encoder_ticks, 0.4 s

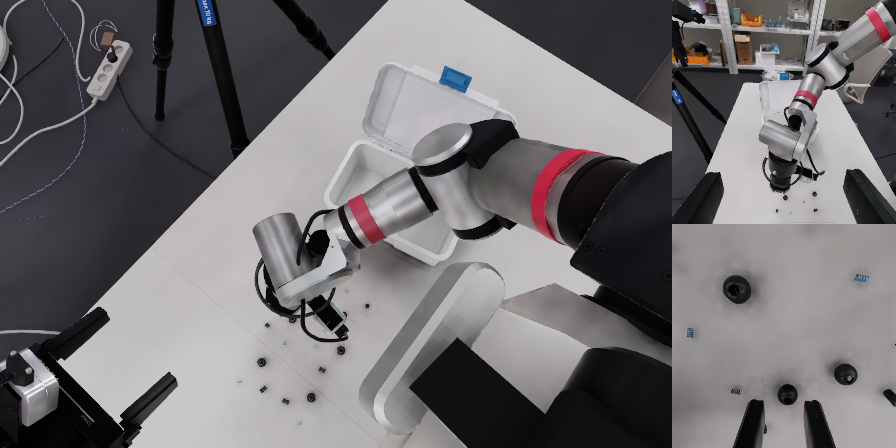R joints -56 -22 67 -68 136 -68 -22, 306 -67 28, 0 0 -100, 15 99 0, 28. L joints -31 61 -3 -107 -51 -71 -29, 325 123 448, -3 -95 -32, -100 0 8, 88. Camera 151 19 940, 19 -24 -95, -78 -62 0
1409,1792,2805,1275,3600,1277,1803,28,1694,2745,2019,826,1468,1237,1722,88

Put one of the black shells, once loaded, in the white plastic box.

1410,1806,2808,1301,3600,1291,1794,28,1694,2745,2019,826,1468,1237,1722,88
